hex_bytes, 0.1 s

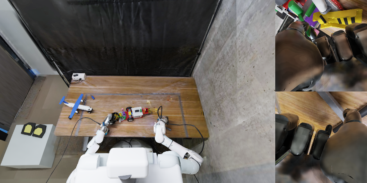R 255 1326 507, 21 97 -12, -46 -1 -89, 37, tips -30 -137 240, -28 -185 241, -7 -144 142, 13 -146 138, 32 -150 128. L -148 1302 570, 87 38 30, -35 6 94, 3, tips -26 162 225, -30 174 227, -12 152 144, 5 158 133, 24 162 123. Camera 1373, 2 83 55, 100 -2 0

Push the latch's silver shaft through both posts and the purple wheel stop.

8008008008008008009458008008008008008008008008008008008008008008007FF80A803800800800AF27EB7D98177F4829813800800800800800800800800800
